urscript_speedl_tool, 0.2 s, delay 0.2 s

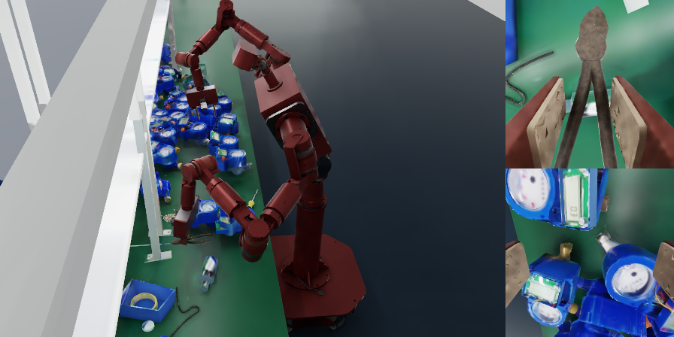R -222 1082 2040, 16 99 2, -98 16 -9, 74. L -232 1116 1208, -13 99 3, 19 -1 98, 25. Base. Head 0 65. Camera 1301, 0 56 83, 100 0 0

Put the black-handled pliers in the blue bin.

speedl(in_tool([0.000, 0.000, 0.000, 0.00, 0.00, 0.00]), a=5) # right
rq_move(0) # right
speedl(in_tool([0.120, -0.222, 0.086, 0.18, 0.47, -0.63]), a=5) # left
rq_move(255) # left
set_base([0.000, 0.000, 0.00])
set_head([0.00, 0.00])
